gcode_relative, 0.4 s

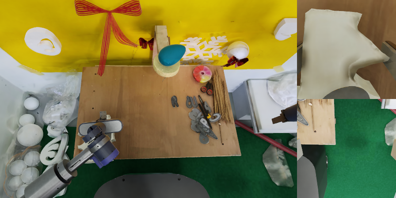R 421 -471 285, 2 0 -100, 3 -100 0, 90. L 472 204 62, 34 5 -94, 10 -99 -2, 71. Camera 271 34 899, 35 -3 -94, -2 -100 2

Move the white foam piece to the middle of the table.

T2 G91 G1 X-5.2 Y-52.0 Z-8.0 A-0.3 B2.9 C-21.0 S67.9
